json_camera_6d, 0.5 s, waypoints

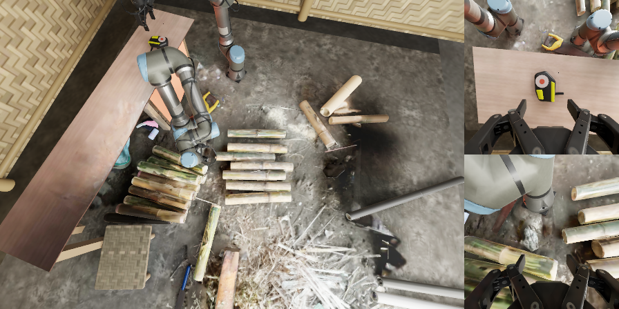R -209 15 1105, 0 -5 100, 98 18 0, 88. L -452 -721 938, 0 29 96, -23 93 -28, 87. Camera 1230, 0 -28 -96
{"right": {"position": [-0.209, 0.015, 1.105], "rotation": [0.182, -0.982, -0.049, 0.983, 0.182, 0.005], "gripper": 0.088}, "left": {"position": [-0.452, -0.721, 0.938], "rotation": [0.974, 0.219, -0.063, -0.228, 0.933, -0.279], "gripper": 0.087}}

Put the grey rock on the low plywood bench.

{"right": {"position": [-0.264, 0.001, 1.164], "rotation": [0.030, -0.998, -0.056, 1.000, 0.030, -0.001], "gripper": 0.088}, "left": {"position": [-0.452, -0.721, 0.938], "rotation": [0.974, 0.219, -0.062, -0.228, 0.933, -0.278], "gripper": 0.088}}
